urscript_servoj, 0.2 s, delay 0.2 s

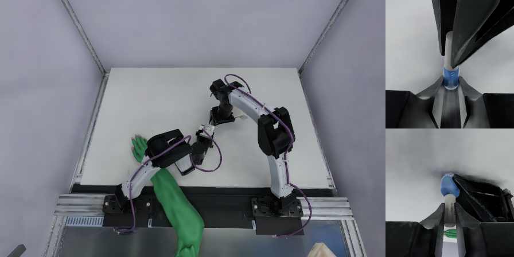R joints 29 124 102 -66 -3 109, 363 -52 71, 3 8 -100, -98 -19 -5, 16. L joints -57 135 47 86 -37 -2, 354 -38 25, 94 -34 -3, -34 -94 -1, 20. Camera -164 13 945, 50 3 -87, 2 -100 -2
servoj([0.5117, 2.1627, 1.7849, -1.1501, -0.0500, 1.8961]) # right
rq_move(209) # right
servoj([-0.9895, 2.3536, 0.8140, 1.5045, -0.6430, -0.0267]) # left
rq_move(196) # left

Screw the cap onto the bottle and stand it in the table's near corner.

servoj([0.5199, 2.1449, 1.7479, -1.1345, -0.0505, 2.0741]) # right
rq_move(255) # right
servoj([-0.9895, 2.3536, 0.8140, 1.5042, -0.6447, -0.0318]) # left
rq_move(255) # left
